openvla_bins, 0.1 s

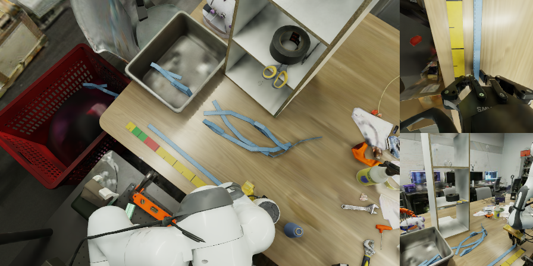R 212 313 1257, 2 23 97, 65 -74 16, 19. Camera 1320, 1 -24 -97

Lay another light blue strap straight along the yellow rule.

128 128 128 128 128 128 0
